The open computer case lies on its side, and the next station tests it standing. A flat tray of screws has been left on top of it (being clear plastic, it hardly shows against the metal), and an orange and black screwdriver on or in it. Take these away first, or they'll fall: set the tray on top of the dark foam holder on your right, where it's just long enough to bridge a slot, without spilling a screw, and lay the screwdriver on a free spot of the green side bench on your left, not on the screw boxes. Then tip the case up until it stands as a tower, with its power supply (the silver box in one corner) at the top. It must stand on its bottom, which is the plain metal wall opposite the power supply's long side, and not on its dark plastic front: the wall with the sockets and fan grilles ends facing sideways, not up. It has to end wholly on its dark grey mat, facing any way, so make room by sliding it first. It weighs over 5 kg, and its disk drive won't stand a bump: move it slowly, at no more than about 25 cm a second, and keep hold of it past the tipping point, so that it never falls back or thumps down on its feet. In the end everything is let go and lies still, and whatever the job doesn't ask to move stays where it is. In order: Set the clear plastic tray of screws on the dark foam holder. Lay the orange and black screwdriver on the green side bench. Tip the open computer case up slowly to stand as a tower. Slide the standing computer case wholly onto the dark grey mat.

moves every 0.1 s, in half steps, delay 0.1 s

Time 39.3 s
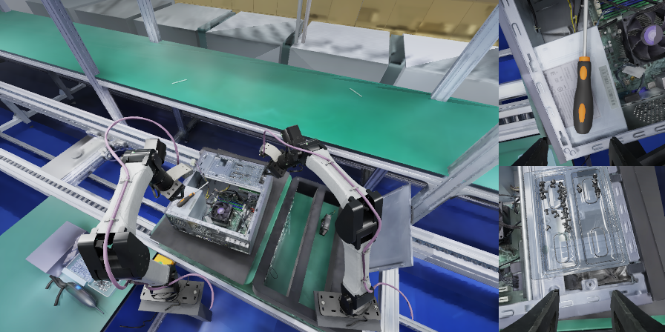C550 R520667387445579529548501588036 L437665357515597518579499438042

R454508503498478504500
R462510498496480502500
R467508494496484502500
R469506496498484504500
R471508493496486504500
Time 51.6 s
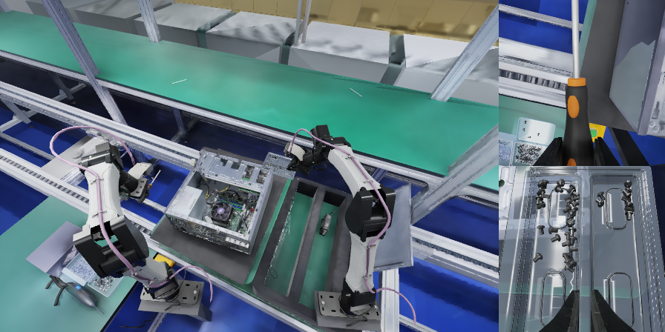C550 R545672393442577526540499592007 L405666358507597523598497479022

R571516484492498503500 L427504494496464502500
R575518483492498503500 L425508495496462504500
R574520481492496503500 L423510495498462504500
R568520482493496505500 L427512494498464504500
R569530484493496505500 L423514493498462504500
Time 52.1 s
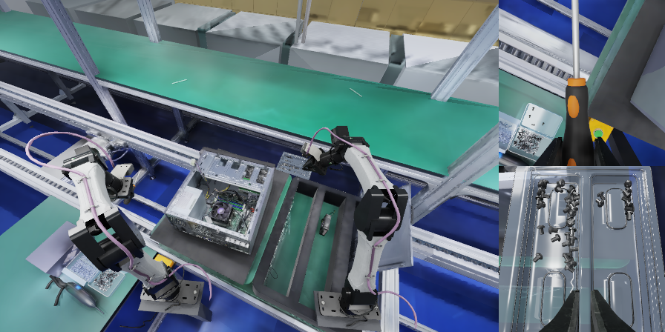C550 R564673393443577528542499591007 L389667357502597524600497504022

R569540486493498505500 L421518493496460504500
R561546489493496505500 L425518493496462502500
R553570488491498505500 L420526491496460504500
R543592487487496506500 L418532489498458504500
R531602488485496506500 L424530491498462504500
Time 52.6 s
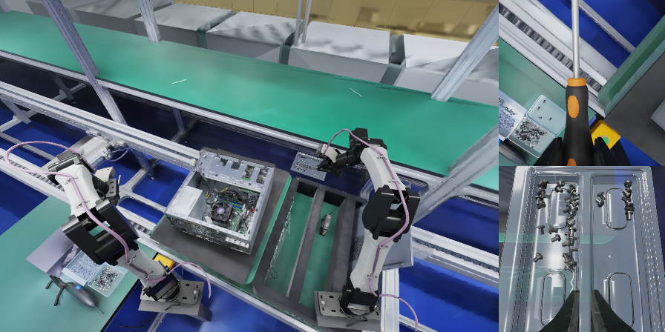C550 R579674392444577531543496590007 L375671356497597523596497527022

R519606494489496507500 L424538489498462504500
R510612497491498507500 L422544489498460504500
R504614496491498507500 L424546489498460504500
R500612500491500507500 L426556485496462504500
R500610502493500507500 L430564484496462504500
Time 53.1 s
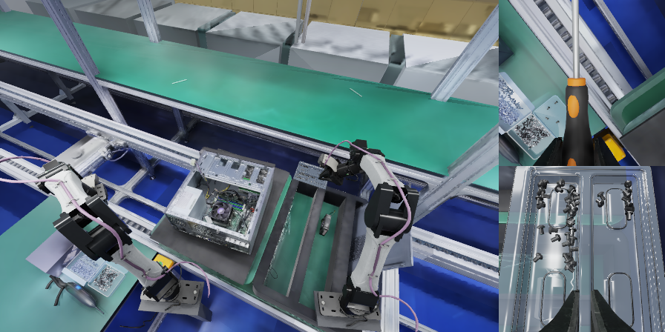C550 R583688391443577528542498591007 L361679354492597522587497548022

R500610500493500507500 L431572482496462504500
R498592496491500507500 L452560483496470502500
R497592494491500507500 L454564481494472503500
R497592492491500507500 L451568480496472502500
R495604489491500507500 L445580476496470502500
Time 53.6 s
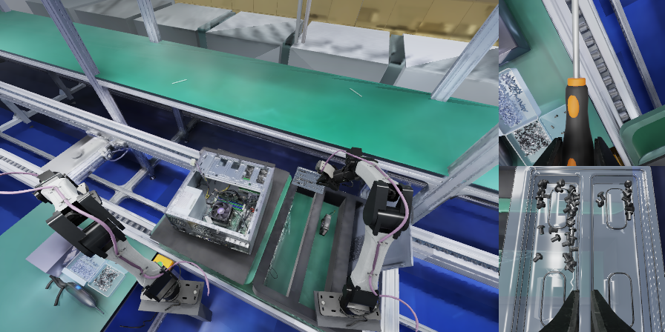C550 R583699392443577529542497591007 L350689352487597520577497563022

R496594486489500507500 L457572477494474501500
R496590486489500507500 L459572479494474501500
R497582488491500507500 L457572481496474502500
R494586487489500507500 L453582477496470502500
R494582483487500508500 L463574476494474501500
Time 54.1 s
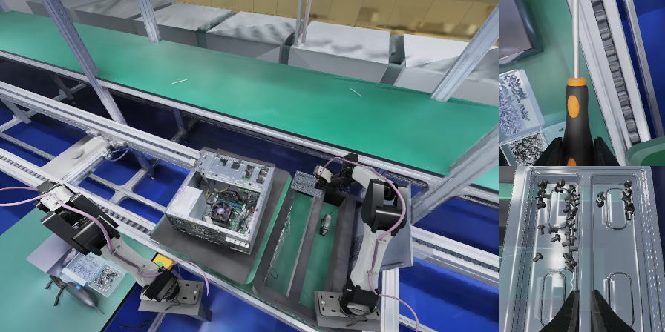C550 R583708393443577530542496591007 L341701349485597518567497574022

R494576481487500508500 L469578479494478501500
R493568479487500508500 L472580483494480503500
R493566479489500507500 L472588483496480502500
R493570477487500508500 L478602480494482501500
R493574475487500508500 L484604482494486503500
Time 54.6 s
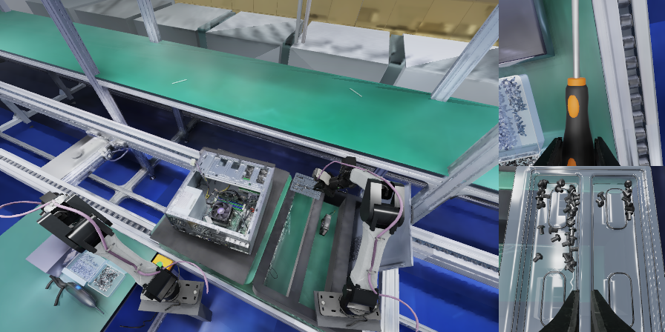C550 R583713394443577530542495590007 L335715348483597516558496581022

R493570475485500508500 L490592485494488503500
R493562475485500508500 L495590489495492505500
R493554475487500508500 L493584491496494504500
R493550475487500508500 L497580488496494504500
R493548475487500508500 L499566488494494503500
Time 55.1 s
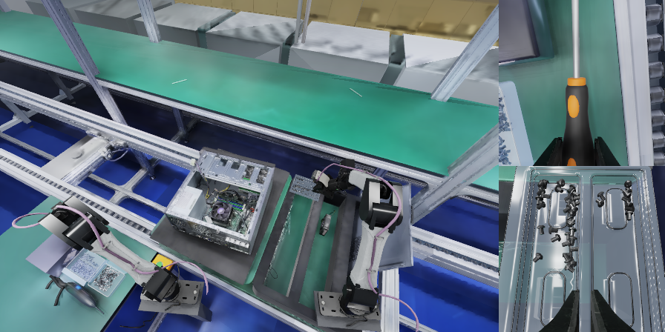C550 R583717394443577530542495591007 L333731347483597515556497583022

R491548473485500508500 L501556488494494503500
R493548473485500508500 L501546488494494503500
R493544475487502506500 L503544488494496503500
R496528482491502505500 L506542485494496501500
R497508494 L510542483494496499500
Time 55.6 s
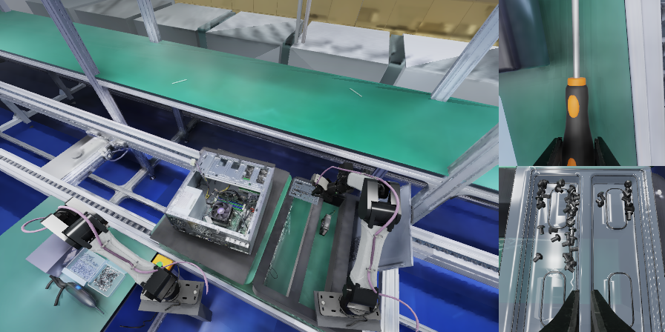C550 R583722391441576527542500591007 L332738347481597516555497583022

R497506494 L510540483494496499500
R497506494 L512538482494496499500
R497506494 L512538482492496499500
R497506494 L512536482492496499500
R499506494 L512532482492496499500
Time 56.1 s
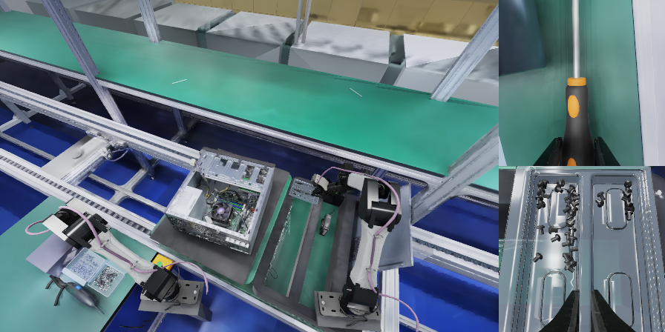C550 R583722391441576527542501591007 L332742347481597516555497583022

R499506494 L512526482492496499500
R500506496 L512522482492496499500
R502506496 L514520482492496497500
R502506498 L514522482492496497500
R502506498 L514520484494496497500
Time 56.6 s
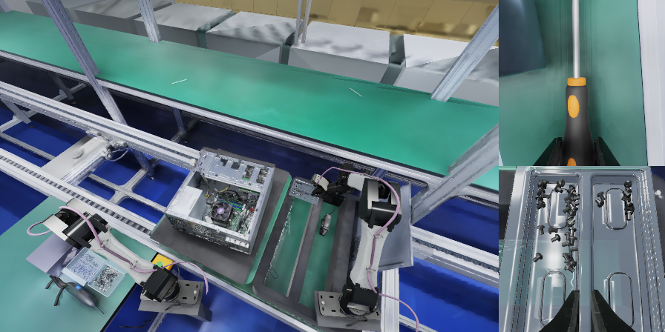C550 R583722391441576528543501590007 L332744347481597515555498584022

R502506498 L511514489
R502506498 L504506496
R502504498
R502504498
R502504498
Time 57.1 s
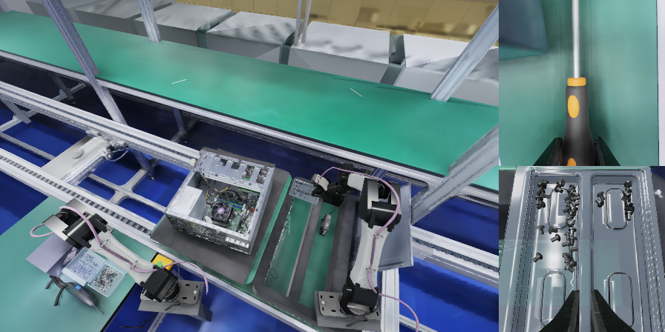C550 R583722391441576528543501590007 L333746345481597513553499585022

R502504498
R502504498
R502504498498500498521 L500498502500500500523
R502504498498500498521 L500500500500500500523
R502504496498500498514 L500500500500500500515
R502504496 L502500500
R502504496 L500498502
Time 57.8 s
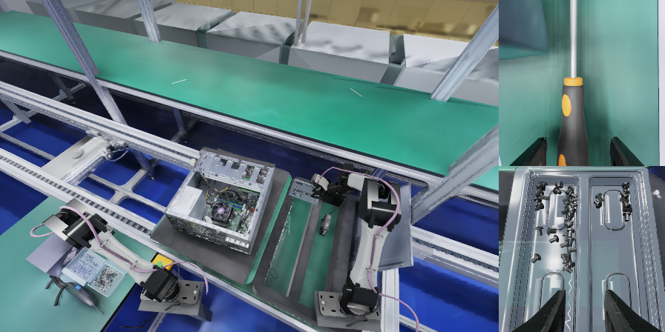C550 R583722392440575528543501590027 L333746345481597513553499585044

R502504496 L500498500
R504504496 L500498502
R504504496 L500498502
R502502496 L500498500
R500502496 L500500500
R500502496
R502502496
R502502496
R502502496
R500502496
R502502496
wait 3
R500488502502498498500 L508470497
R501474506506498497500 L513440492
R501466510508500497500 L517424490
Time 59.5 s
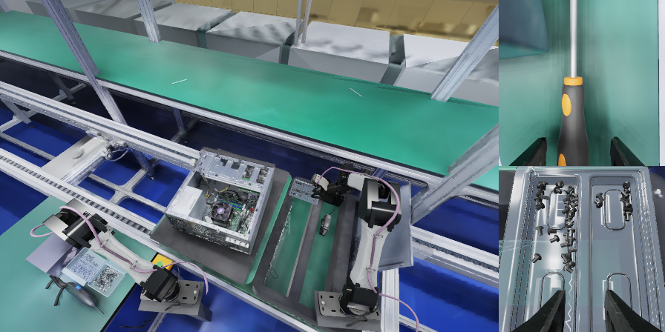C550 R583722391441576527543502590028 L334746345482598512553499585044

R502454514512500497500 L514396496502504502500
R504440518516500496500 L508382503503508506500
R503428524520500496500 L515384504502510504500
R501416528524500497500 L521388506500514502500
R498404534528498501500 L527392509500520498500
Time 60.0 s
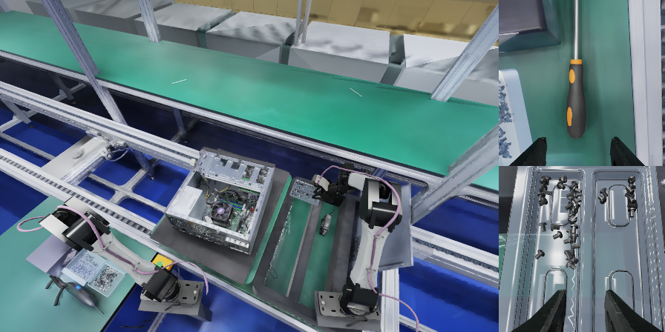C550 R584722389443579524544503590028 L336730344481597513554499584044

R497390543532498502500 L528390515500524498500
R496392549537498504500 L520404518502520500500
R495368545537498504500 L521380524504524502500
R495348541537498506500 L527358527504530502500
R495358541537498506495 L525380523504526502500
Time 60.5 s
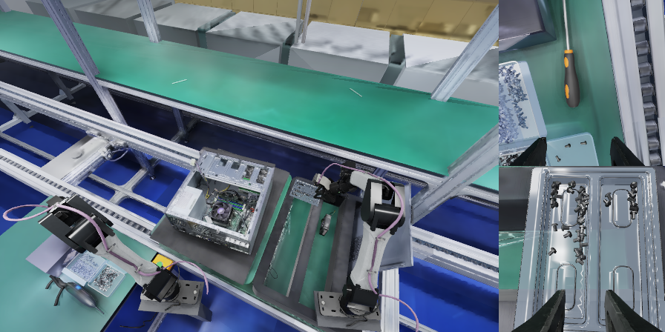C550 R584717387445580523544504590028 L339715345484598512562500579044

R484348538535496504495 L533366526506530503500
R471344532533496504490 L549364524504532500500
R476362533531496504490 L543392519502528498500
R459370531531496504490 L547396523504528500500
R447380530529496505494 L555406520504528500500
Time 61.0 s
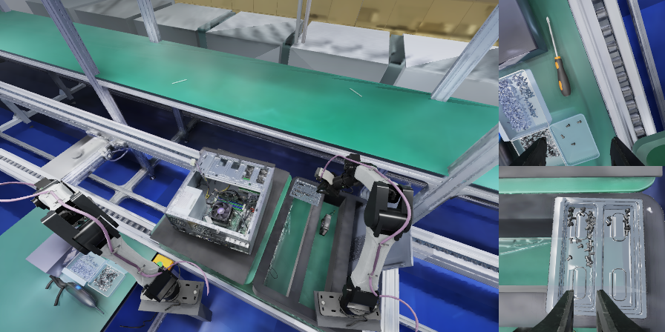C550 R583703385446581523543503590014 L342695350485598516573501569044

R435384526525496505500 L563402523504530498500
R443388531527498507500 L551410522504526500500
R445384533529498507500 L555410524506526501507
R443384533529500507500 L565414523506528501507
R435378530527498507500 L577412525506532501500
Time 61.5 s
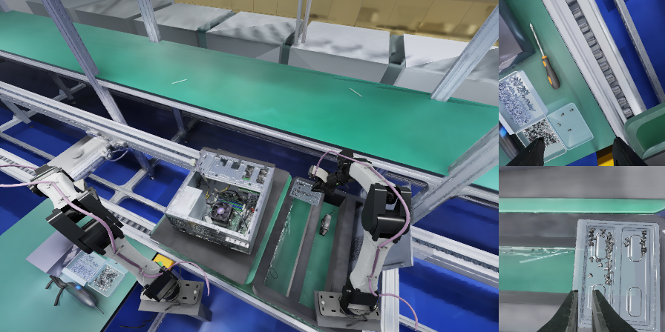C550 R575698382447583518541506591009 L350684353488598516582500558049

R441384533529498507500 L565420525506528501500
R439384531529500509500 L569424524508528503500
R439386527527500509500 L575430523506528501500
R430382524525500509500 L588432528506532501500
R437384530527500509500 L573438524508526501500
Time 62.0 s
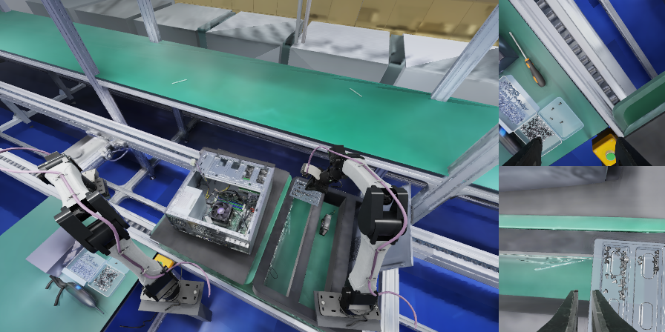C550 R565692380449585514539508592009 L362675359492598518590500544051

R435386526527500511500 L573440524508526501500
R434390522527500511500 L577444523508526501500
R424388519527500511500 L588442528508530501500
R432392522528500513500 L577446523508526503500
R430392524528500513500 L577448523510526503500
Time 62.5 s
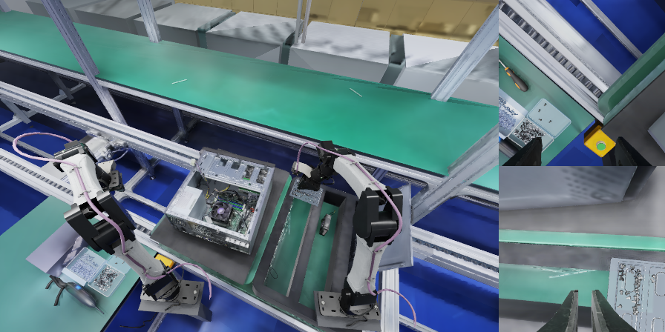C550 R555687378452587510537510592009 L376670365496598518596499529051

R430396522528500513500 L577452521510526501500
R422398519528500513500 L588454526508528501500
R430406520528500515500 L577458521508524501500
R430408520528500517500 L577460521510524501500
R428408521528500517500 L577462519510524501500
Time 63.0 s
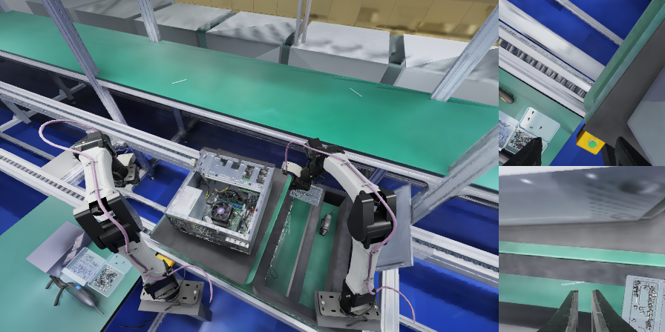C550 R546684375454589507536511593009 L389667370498598519599499514051

R418408520530500517500 L587464522510526501500
R424408523530498519500 L577468517508522499500
R426414521530500519500 L577474517508522499500
R424414525530500519500 L576478515508520499500
R416416522530500519500 L587482520508524499500
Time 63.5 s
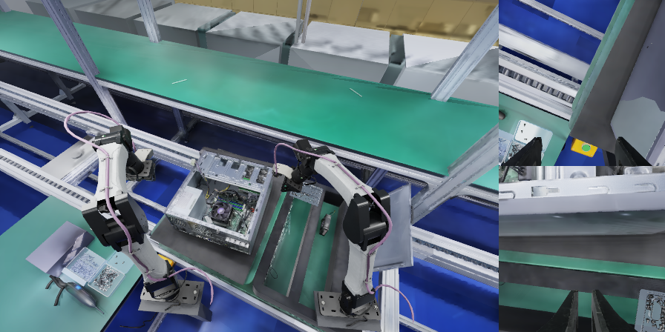C550 R537683372457590506535511593009 L404666375501598520600499498051

R420414525531498521500 L574482515508520499500
R420418525529500523500 L570490516508518499500
R419422528529500523500 L571498518508516499500
R410426525527500523500 L579502521508518497500
R414428526527500523500 L569498520508518499500
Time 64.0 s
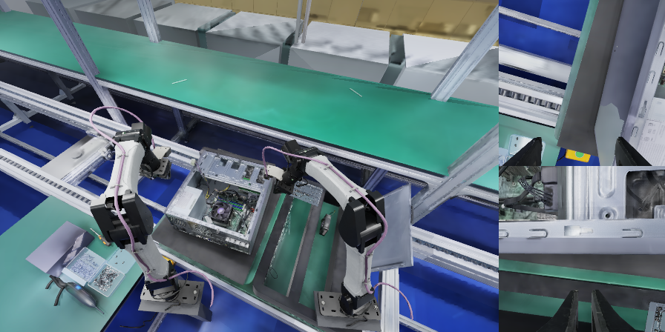C550 R529682369460591506534509593009 L417666379504598519599499485051

R433432534525500523500 L557500520508514499500
R452436538525502525500 L546504517506512497500
R460438541523502525500 L544508515504510498500
R462436537523500525500 L542510513504510498500
R462436537523500525500 L536512512502508498500
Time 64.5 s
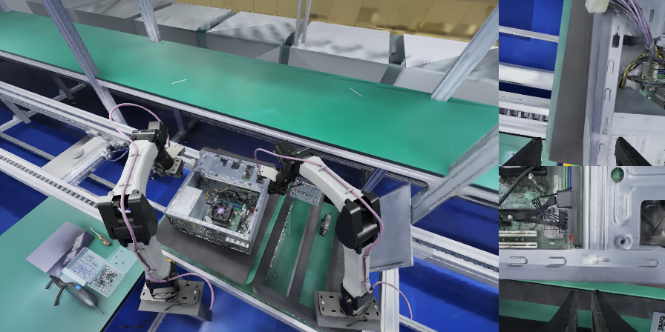C550 R523681368461592507534508594009 L430667382506597521596500473051

R462436537523500525500 L527510511502506498500
R462440535523500523500 L523508509
R469448528521498522500 L523506509502504498500
R476458521516498516500 L523504507502506498500
R485466512513498511500 L525506507502506498500
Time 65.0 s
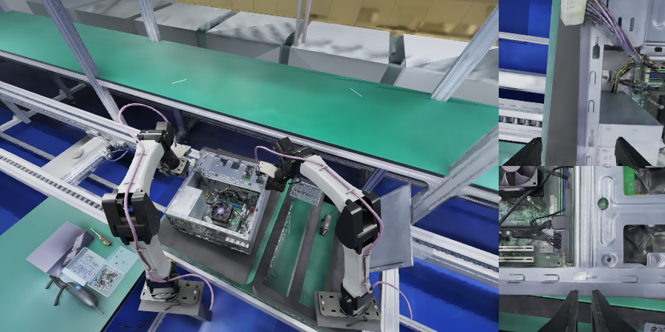C550 R521677371455589511534505594009 L434669384507597521595499470051

R491474507509498507500 L519504508
R496484502506500503500 L515502506
R498496500 L509500505
L508500503
R502508498 L508500503
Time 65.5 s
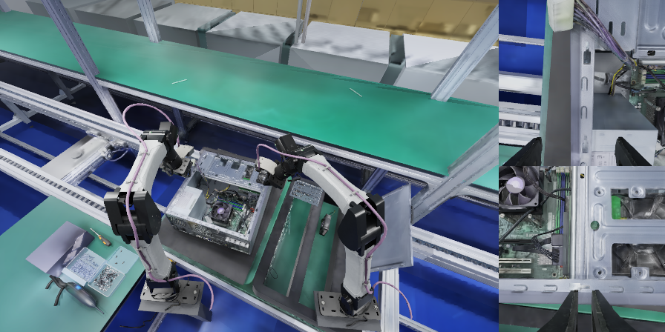C550 R518672373450585517533501594009 L436670384508597521595499468051

R504510496 L508500503
R504510496 L508500501
R504510496 L506500499
R504510496
R504508498
